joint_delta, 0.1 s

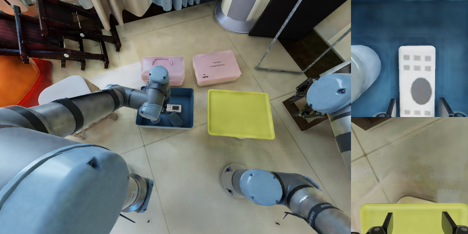R joints -95 -65 -120 -85 90 88, 295 -462 262, 0 0 -100, -100 6 0, 63. L joints -103 -101 -130 -40 90 259, 385 74 24, -1 0 -100, 100 -5 -1, 57. Camera 79 7 766, 31 1 -95, 1 -100 0

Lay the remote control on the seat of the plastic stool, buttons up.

R500500500500500500501 L499491497511500499496
